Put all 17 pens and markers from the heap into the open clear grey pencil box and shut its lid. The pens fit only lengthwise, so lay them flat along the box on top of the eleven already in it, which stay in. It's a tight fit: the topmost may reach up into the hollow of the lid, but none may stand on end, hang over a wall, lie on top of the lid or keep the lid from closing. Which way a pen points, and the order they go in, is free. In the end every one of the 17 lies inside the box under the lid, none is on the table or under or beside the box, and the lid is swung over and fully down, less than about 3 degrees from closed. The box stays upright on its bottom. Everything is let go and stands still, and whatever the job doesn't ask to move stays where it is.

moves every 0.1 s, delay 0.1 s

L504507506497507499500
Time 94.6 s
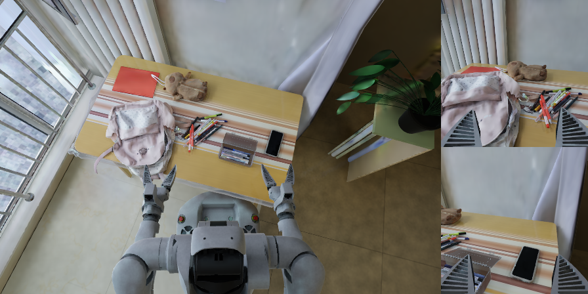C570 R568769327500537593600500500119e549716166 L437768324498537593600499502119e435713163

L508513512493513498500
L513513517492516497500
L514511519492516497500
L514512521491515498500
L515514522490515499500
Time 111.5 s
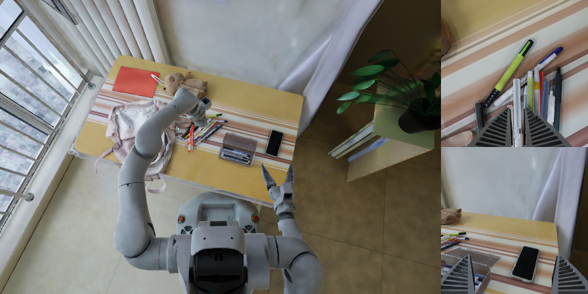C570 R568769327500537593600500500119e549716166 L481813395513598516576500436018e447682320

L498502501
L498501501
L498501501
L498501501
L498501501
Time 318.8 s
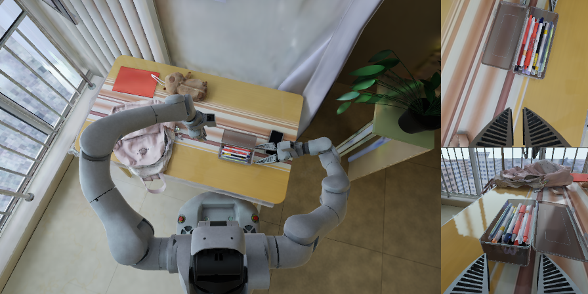C570 R550809351411546501502500600074e609731279 L485781362519598502507500400016e422651309

R503480507499501499489
R501476507500501500480
R500476506500501499485
R497479505507497499481
R495481504514493499489
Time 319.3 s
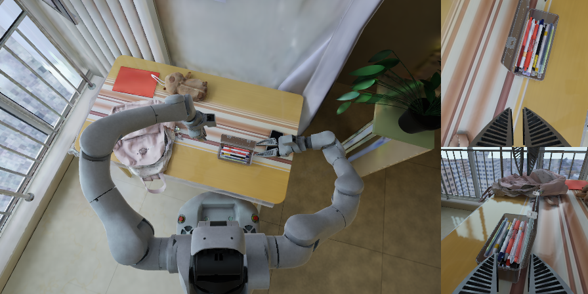C570 R549796354412547502500497600041e616722278 L485781362519598502507500400016e422651309

R489490495517491499494
R486497487517492499500
R488503482516491500500
R491507480516491500500
R493511482516491500500
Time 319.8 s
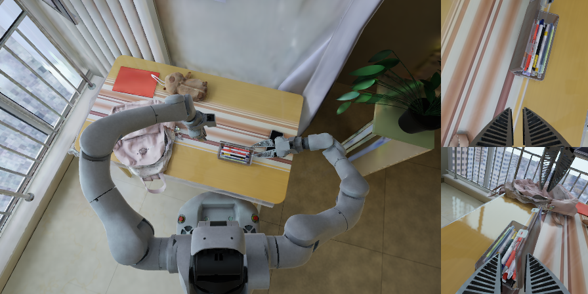C570 R543794350412547502486469594035e617720276 L485781362519598502507500400016e422651309

R494510484516491500500
R496510487516492500500
R499508488516492500500
R503506488515492500500
R506504489513492500500e489518500
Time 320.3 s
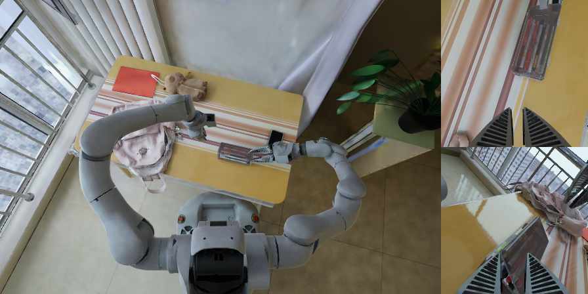C570 R542797345412547503471442576035e615725275 L485781362519598502507500400016e422651309

R509509490507495501500e489522494
R510522482
R512518481496499500505
R513505485496499502505
R516496489497499502514e485520495
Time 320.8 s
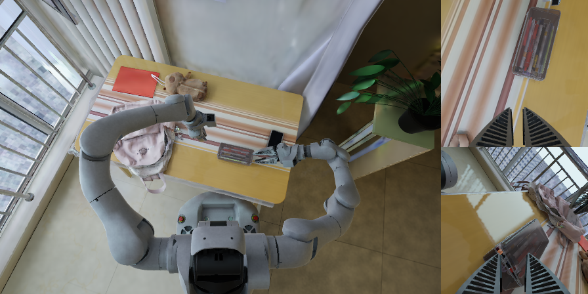C570 R549797344412548504468434568038e610734273 L485781362519598502507500400016e422651309

R517494487497498502512e499504493
R509498491498499501507
R505500497
hold
hold
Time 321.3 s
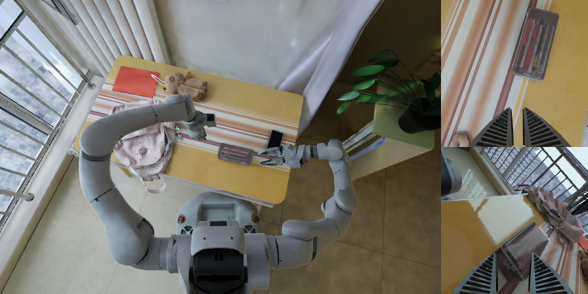C570 R553795341412547503468436570048e609737271 L485781362519598502507500400016e422651309

hold
hold
hold
hold
hold
hold
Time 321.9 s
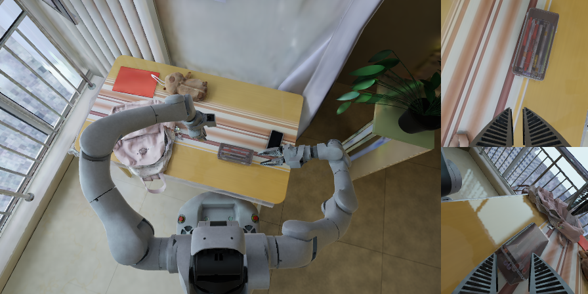C570 R553795341412547503468436570048e609737271 L485781362519598502507500400016e422651309

hold
hold
hold
hold
